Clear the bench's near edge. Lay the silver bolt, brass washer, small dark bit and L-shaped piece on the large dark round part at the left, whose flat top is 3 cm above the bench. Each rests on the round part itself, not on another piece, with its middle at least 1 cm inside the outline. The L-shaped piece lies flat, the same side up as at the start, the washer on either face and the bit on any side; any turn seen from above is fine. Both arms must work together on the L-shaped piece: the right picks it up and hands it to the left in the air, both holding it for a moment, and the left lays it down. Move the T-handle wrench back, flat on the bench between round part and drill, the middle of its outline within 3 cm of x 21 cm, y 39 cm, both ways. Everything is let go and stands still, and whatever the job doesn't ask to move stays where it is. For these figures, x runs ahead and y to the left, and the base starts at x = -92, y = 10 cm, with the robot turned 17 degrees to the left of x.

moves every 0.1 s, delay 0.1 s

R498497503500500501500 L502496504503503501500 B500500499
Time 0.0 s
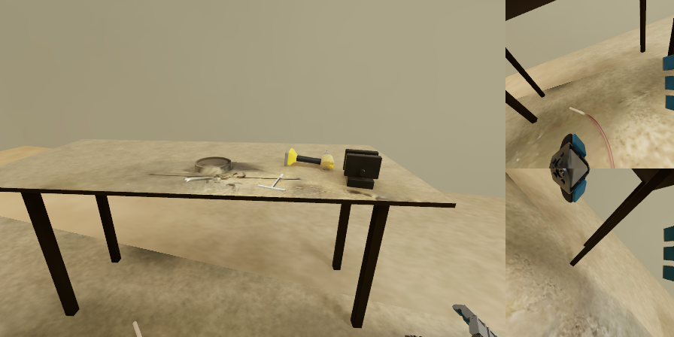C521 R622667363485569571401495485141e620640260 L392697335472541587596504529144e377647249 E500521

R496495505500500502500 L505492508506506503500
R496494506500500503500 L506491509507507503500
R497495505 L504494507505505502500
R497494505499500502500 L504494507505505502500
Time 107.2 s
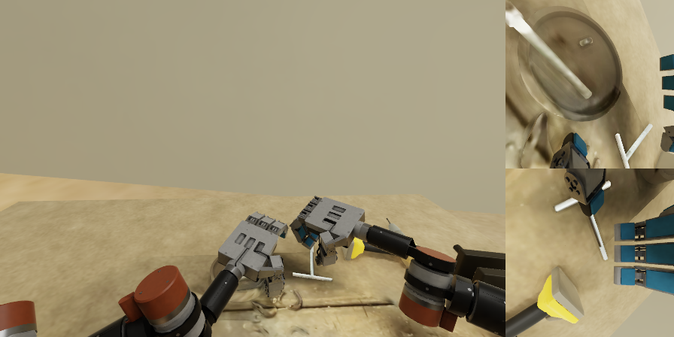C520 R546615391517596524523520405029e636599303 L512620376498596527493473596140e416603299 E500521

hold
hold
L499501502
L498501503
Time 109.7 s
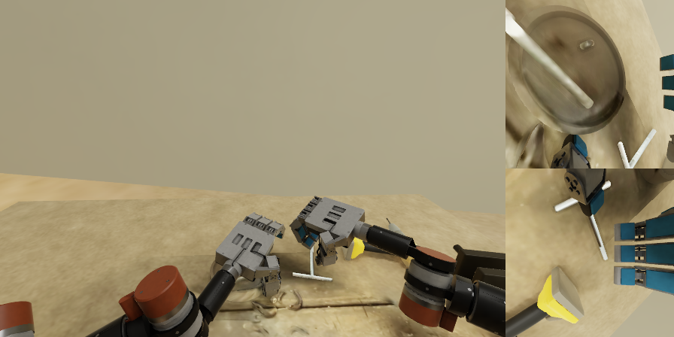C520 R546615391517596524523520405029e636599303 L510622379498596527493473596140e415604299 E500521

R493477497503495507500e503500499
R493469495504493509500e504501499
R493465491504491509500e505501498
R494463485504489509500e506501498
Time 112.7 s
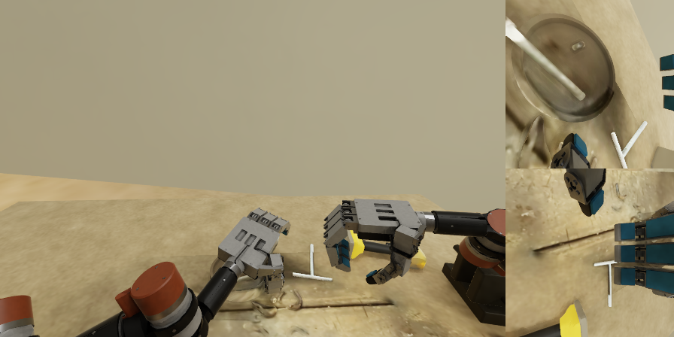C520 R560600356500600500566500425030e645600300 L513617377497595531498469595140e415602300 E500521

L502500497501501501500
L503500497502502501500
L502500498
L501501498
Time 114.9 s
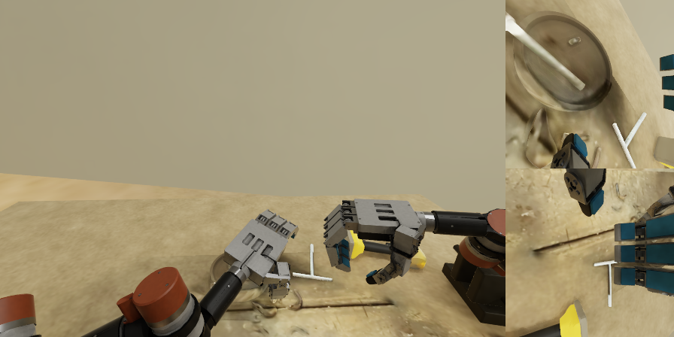C520 R560600356500600500566500425030e645600300 L515617374493593535504466594140e415601300 E500521

L500501500
L500501501499499502500
L499502501498498504500
L499501500498498505500
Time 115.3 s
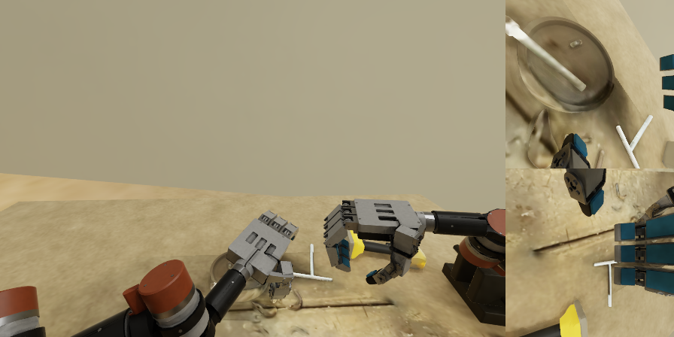C520 R560600356500600500566500425030e645600300 L515618374487594532503468595140e417598301 E500521

L499501500498499505500
L500501500499499503500e506502497
L500501501e504508495
L501504499
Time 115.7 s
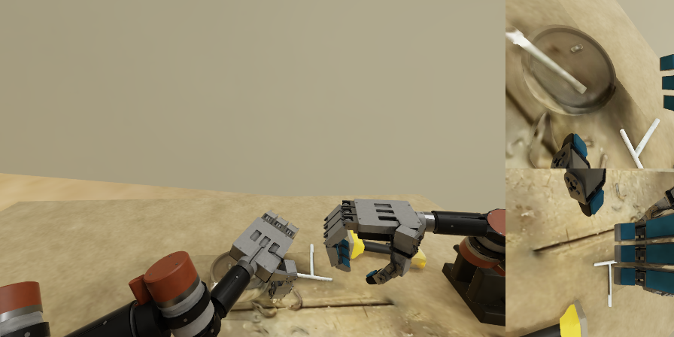C520 R560600356500600500566500425030e645600300 L515618374480593530503470595140e419596301 E500521

L501503500
hold
hold
hold
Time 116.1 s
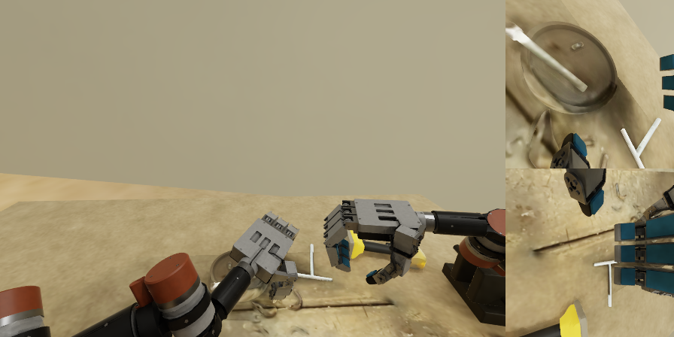C520 R560600356500600500566500425030e645600300 L515619374481593530503470595140e420597300 E500521

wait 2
L499501499
L499502499499500500500
L500502499
L500500498
L501500498
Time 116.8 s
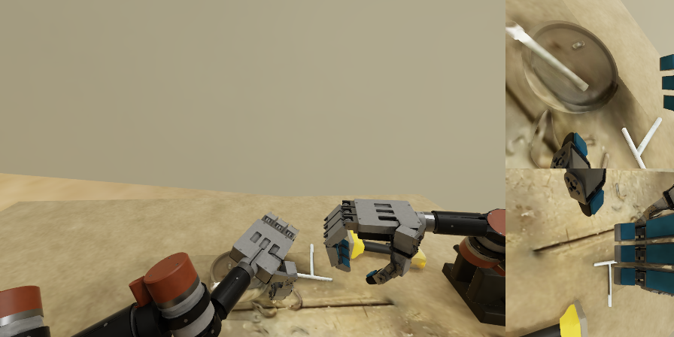C520 R560600356500600500566500425030e645600300 L515619374481594529503471596139e420597300 E500521

L502501497
L502501497
L502501497
hold
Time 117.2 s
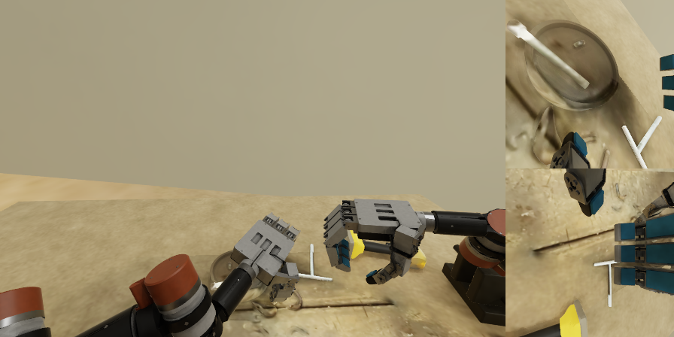C520 R560600356500600500566500425030e645600300 L515619373481594529503471596139e420598300 E500521

L500500499
L501500498
L501501498e503505496
L501501498e503506496
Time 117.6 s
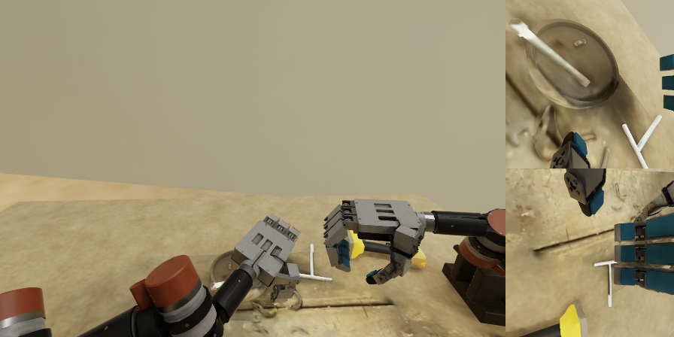C520 R560600356500600500566500425030e645600300 L516619372480594529503471596139e420598300 E500521

L501501498
L501500498
L501500498
L501501498
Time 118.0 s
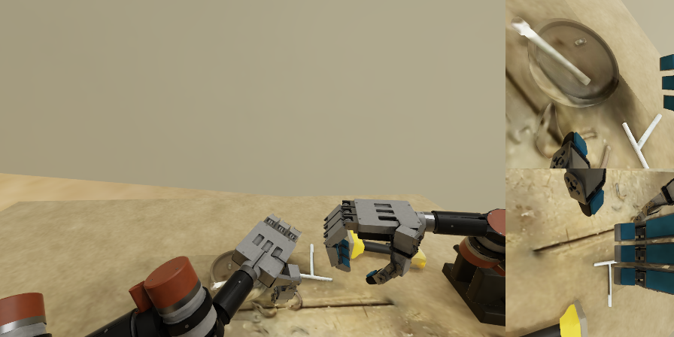C520 R560600356500600500566500425030e645600300 L516619371481594529503471596139e421599299 E500521

L501501498
L501500498
L502500498
L501500498
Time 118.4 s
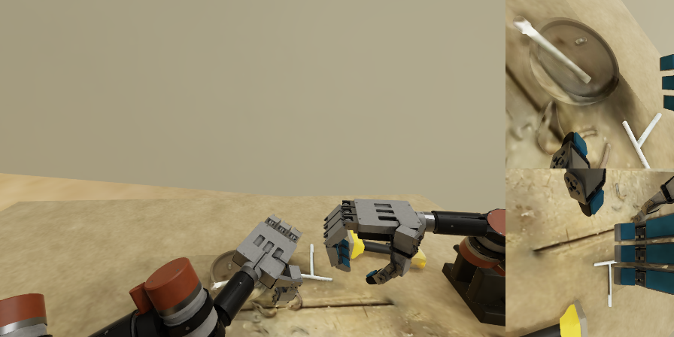C520 R560600356500600500566500425030e645600300 L517619371481594529503471596139e421599298 E500521

hold
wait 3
L500500500
L500498500
L501499501500502497500
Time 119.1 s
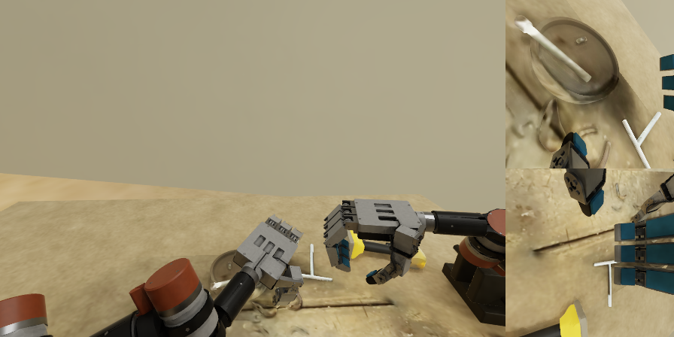C520 R560600356500600500566500425030e645600300 L517619370481594529503471596140e421600298 E500521

L501500502500505493500
L500501502500505493500
L499502502500502497500
L499503501
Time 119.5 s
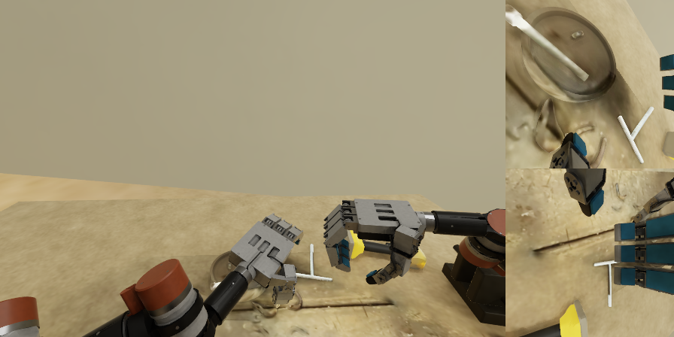C520 R560600356500600500566500425030e645600300 L517619371490595530506471595140e417602299 E500521

L500502500
hold
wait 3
L503501497
L506502494
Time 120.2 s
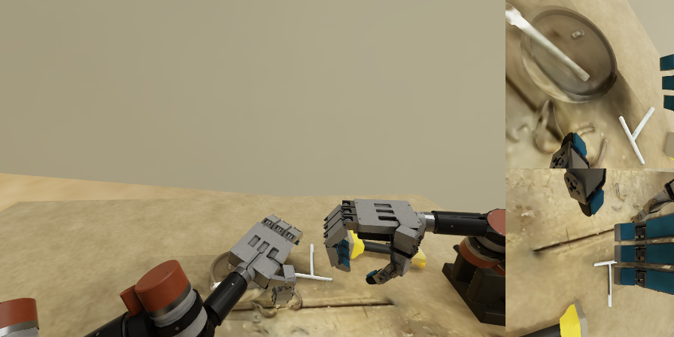C520 R560600356500600500566500425030e645600300 L517619371490595530506470595140e418602299 E500521

L506502492
L505501492
L504501491
L502501491
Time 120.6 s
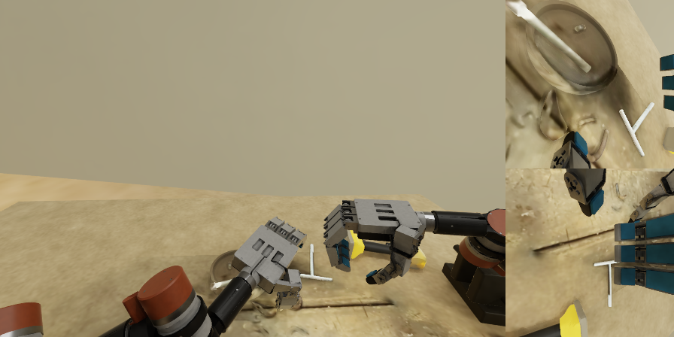C520 R560600356500600500566500425030e645600300 L520619368490595530506470595139e419603297 E500521

L500501491
L499501491
L498501491
L496501492e494499503
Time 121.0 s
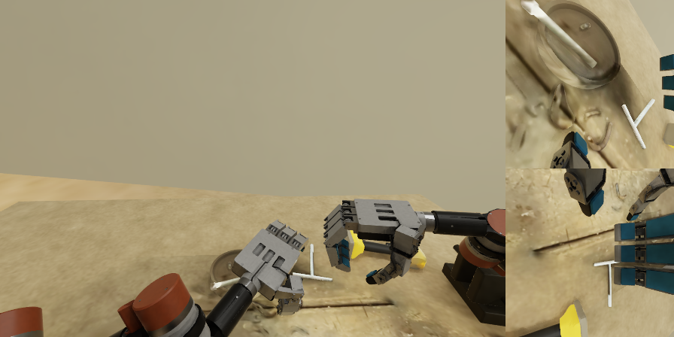C520 R560600356500600500566500425030e645600300 L520619364490595530506470595139e419604297 E500521

L497501495e496497504
L497500497
L496500496
L496501496
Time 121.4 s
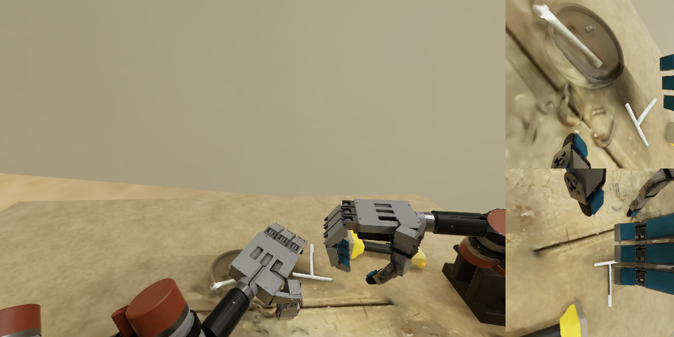C520 R560600356500600500566500425030e645600300 L518619361490595530506471595140e417604298 E500521

L496502497
L496502498
L496502498
L496502498
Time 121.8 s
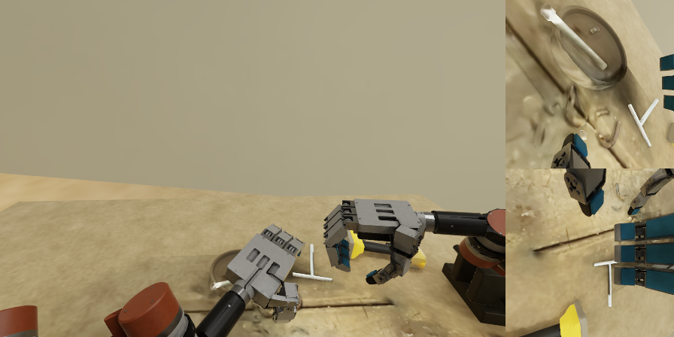C520 R560600356500600500566500425030e645600300 L517620360490595530506471595140e415606298 E500521

L496502498
L496502499
L497502499
L497502499
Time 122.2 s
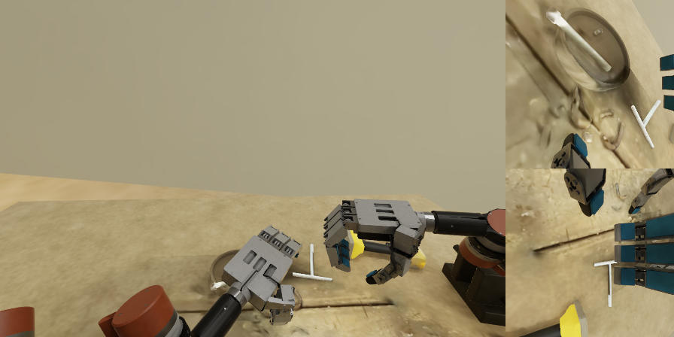C520 R560600356500600500566500425030e645600300 L515621359490595530506471595140e413606298 E500521

L498502500
L498503500
L498502499
L498502500
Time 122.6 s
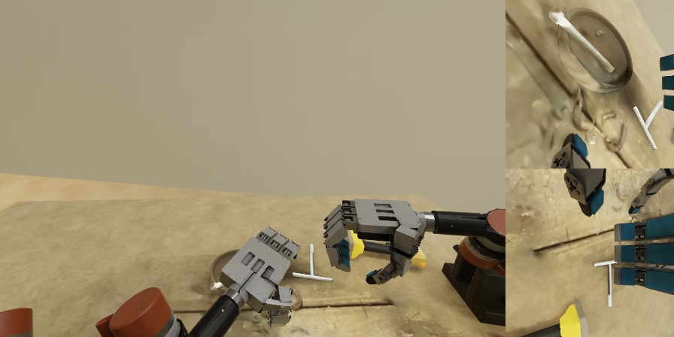C520 R560600356500600500566500425030e645600300 L514621359490595530506471595140e412607298 E500521

L498502500
L498502500
L497502500
L497502500
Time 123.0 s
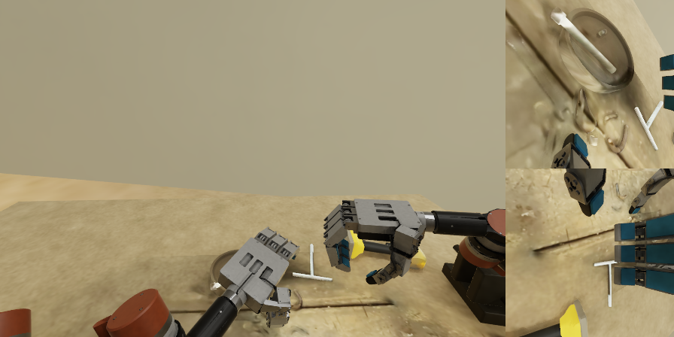C520 R560600356500600500566500425030e645600300 L513622359490595530506471595140e411607298 E500521

L497501500
L497501499
L497501499
hold
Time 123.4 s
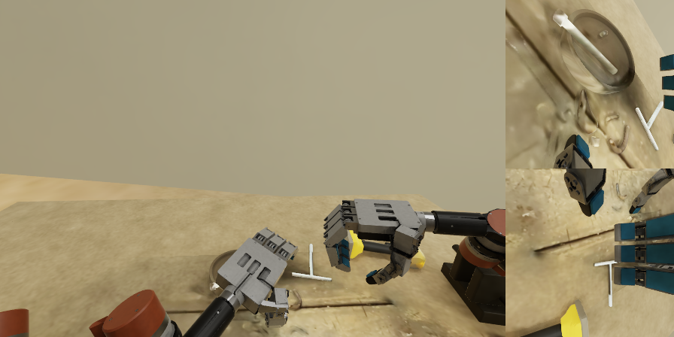C520 R560600356500600500566500425030e645600300 L512622359490595530506470595139e410608298 E500521

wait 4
L500500500
hold
L500499500
hold
hold
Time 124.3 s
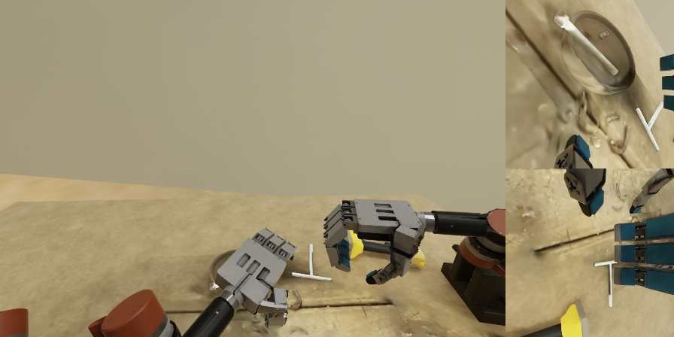C520 R560600356500600500566500425030e645600300 L512622359490595530506471595140e410608298 E500521

hold
hold
hold
hold
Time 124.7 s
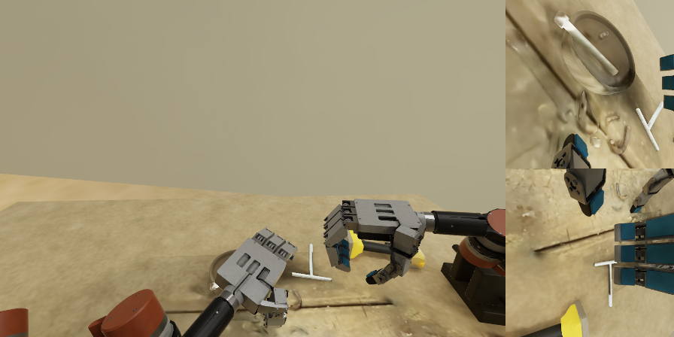C520 R560600356500600500566500425030e645600300 L512622359490595530506471595140e410607299 E500521

hold
L500491500
L500481500
L501486501
L501496500
hold
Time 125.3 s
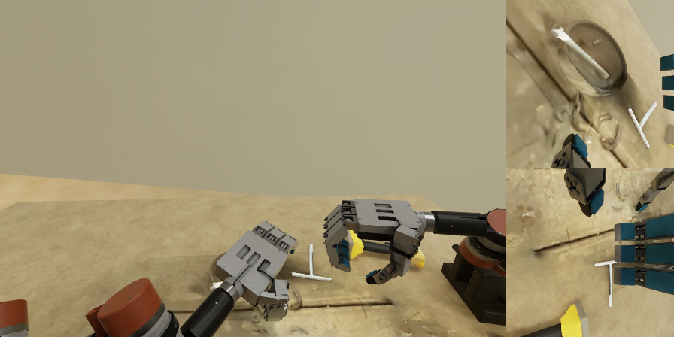C520 R560600356500600500566500425030e645600300 L512617359490595530506471595140e411605300 E500521

hold
B502496500
B503491500
B504487500
B505483500
B505481500
B506480500
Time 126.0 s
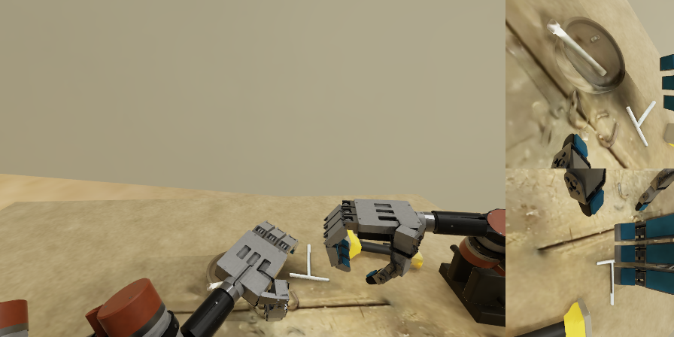C520 R560600357500600500564500423030e643601299 L512617361491595530508471595140e409605304 E500521

B506479500
B506479500
B506479500
B506480500
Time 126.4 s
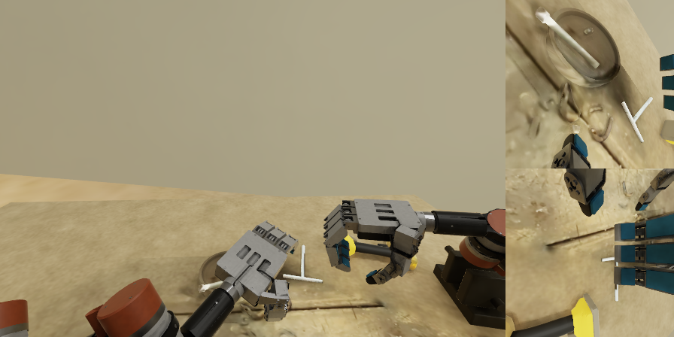C521 R560598357500600500566500425030e645599301 L512615360490595530506471595140e410603301 E500521

B506480500
B506480500
B506480500
B506480500
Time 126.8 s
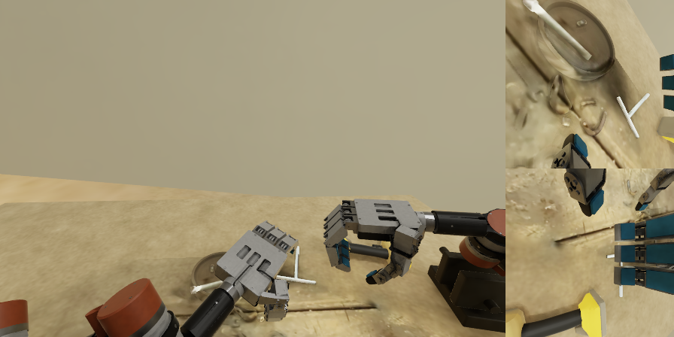C520 R564598354500600500565500424030e648598297 L516614357490595530507471595140e414603300 E500521

B505484500
B504489500
B502493500
hold
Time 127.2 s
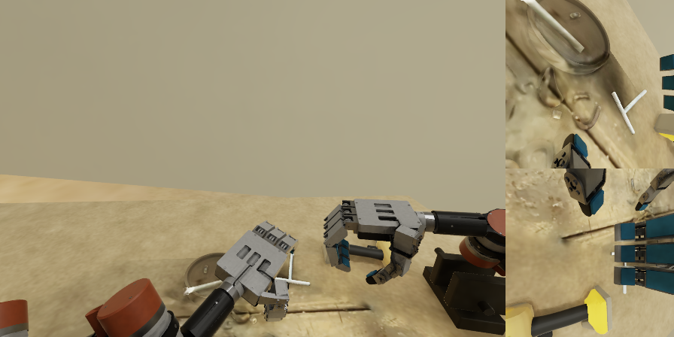C521 R557597353500600500566500425030e642598298 L509614356490595530505471595140e408602296 E500521

hold
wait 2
L501502501498507500500
L502503501497514500500
L500502503497515501500
